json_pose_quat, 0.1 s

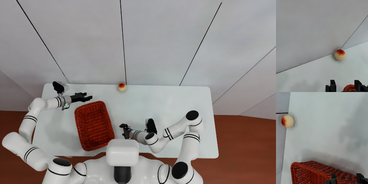R 248 27 144, 33 48 -82, -79 -33 -51, 46. L 452 256 169, 46 -58 -67, -52 -79 33, 46. Camera -12 -43 1368, 38 -1 -92, 2 -100 2
{"right": {"position": [0.248, 0.027, 0.144], "rotation": [0.304, -0.816, 0.492, -0.016], "gripper": 0.046}, "left": {"position": [0.452, 0.256, 0.169], "rotation": [0.256, 0.893, -0.200, 0.313], "gripper": 0.046}}

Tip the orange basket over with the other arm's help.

{"right": {"position": [0.226, 0.046, 0.139], "rotation": [0.304, -0.813, 0.496, 0.026]}, "left": {"position": [0.448, 0.256, 0.158], "rotation": [0.254, 0.901, -0.209, 0.284]}}
